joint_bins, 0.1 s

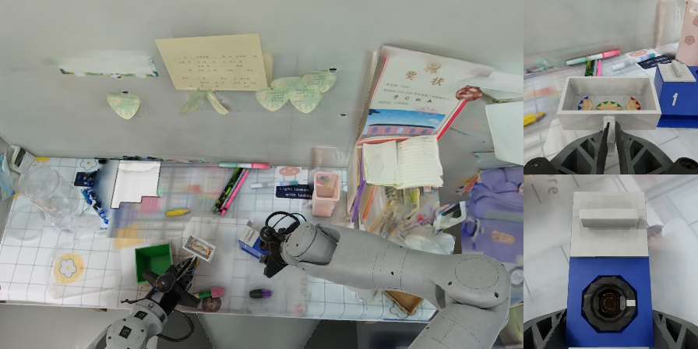R joints -13 -47 -23 -107 78 36 -10, 375 -21 58, 21 40 -89, 88 -48 0, 44. L joints 135 -45 -83 -126 -28 5 5, 328 156 113, 82 -40 -42, -44 -90 0, 8. Camera 66 -32 1227, 41 2 -91, 4 -100 -1

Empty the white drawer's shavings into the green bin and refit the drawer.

128 128 128 128 128 128 128 93 131 130 123 129 125 126 126 0
